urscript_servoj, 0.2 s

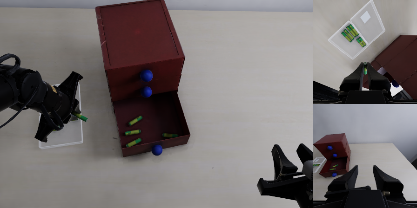R joints 4 14 -19 1 35 1, 175 -286 244, 91 8 -41, 8 -100 -2, 41. L joints -22 94 -52 -12 39 -77, 296 157 106, 22 -20 -96, 87 -41 28, 9. Camera 14 -19 722, 46 -3 -89, 3 -100 5
servoj([0.0751, 0.2373, -0.3267, 0.0155, 0.6155, 0.0111]) # right
rq_move(150) # right
servoj([-0.3760, 1.6340, -0.9050, -0.2007, 0.6772, -1.3504]) # left
rq_move(232) # left

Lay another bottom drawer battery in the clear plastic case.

rq_move(148) # right
servoj([-0.2607, 1.6359, -0.8224, -0.3131, 0.5653, -1.6280]) # left
rq_move(255) # left
